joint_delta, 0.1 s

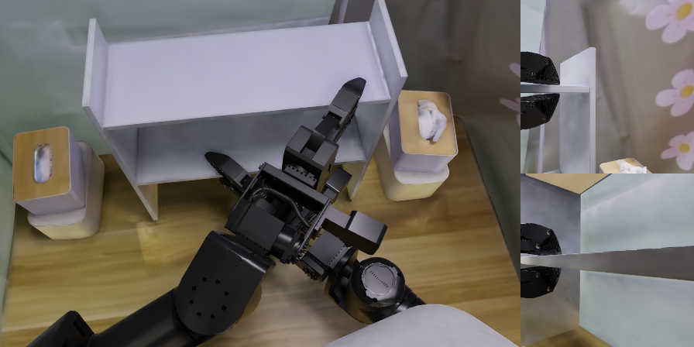R joints -9 -15 37 -90 -105 6 7, 515 75 190, 74 67 0, -1 0 -100, 10. L joints -31 20 -62 -112 -65 29 -18, 515 -152 360, 76 -65 0, 0 0 -100, 9. Camera 153 35 886, 42 -5 -91, -13 -99 0

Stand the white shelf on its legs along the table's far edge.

R490490518513491489514490 L502497499509500501506491
